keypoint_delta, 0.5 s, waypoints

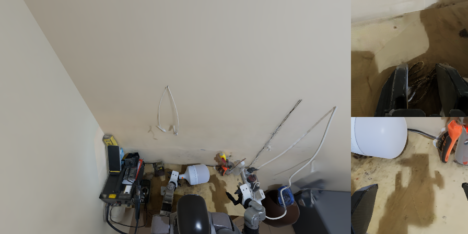R 330 915 276, -35 60 72, 92 7 39, 81. L 7 1088 434, 34 52 78, 92 -2 -38, 25. Camera 1097, -1 72 69, 100 1 0

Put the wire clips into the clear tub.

R500500500496500498505500502 L491489499518503488493504504
